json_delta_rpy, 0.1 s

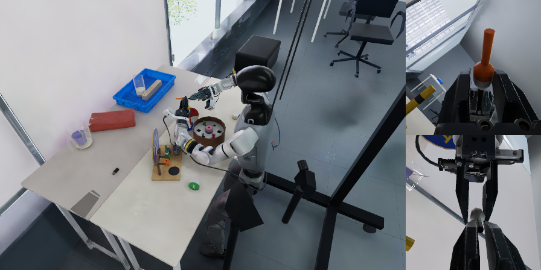R 322 -97 224, 49 87 8, -64 29 71, 6. L 349 -66 235, 25 -81 53, -61 29 74, 17. Camera -102 813 966, 26 -66 -70, -93 -38 1

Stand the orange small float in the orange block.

{"right": {"position": {"x": -0.8, "y": -0.2, "z": 1.0}, "rotation": {"roll": 0.2, "pitch": -0.3, "yaw": 0.1}, "grip": 0.22}, "left": {"grip": 0.00}}
